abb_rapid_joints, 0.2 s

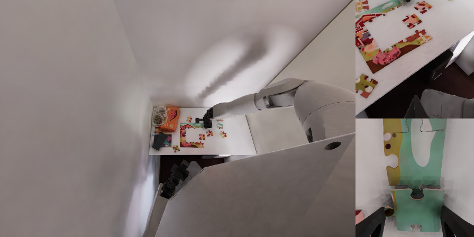R joints -32 -59 92 75 -41 -32 14, 342 -437 22, -1 1 -100, 76 -65 -2, 55. L joints -17 34 -49 -109 -7 18 21, 200 -66 181, 20 -75 -63, -97 -25 -1, 0. Torso joints -36. Base. Head -38 65. Camera 183 7 983, 34 -27 -90, -62 -79 0
T_ROB_R: MoveAbsJ [-32.4,-58.9,91.7,74.7,-41.4,-31.8,14.2], vmax, fine, tool0;
T_ROB_R: g_MoveTo 54.9;
T_ROB_L: MoveAbsJ [-16.9,34.1,-49.0,-108.9,-6.6,18.5,21.2], vmax, fine, tool0;
T_ROB_L: g_MoveTo 0.0;
Set_torso [-36.1];
Set_base [0.0,0.0,0.0];
Set_head [-38.3,64.8];

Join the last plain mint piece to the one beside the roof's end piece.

T_ROB_R: MoveAbsJ [-32.4,-58.8,91.7,74.5,-41.4,-31.6,14.3], vmax, fine, tool0;
T_ROB_R: g_MoveTo 49.9;
Set_head [-38.3,64.7];
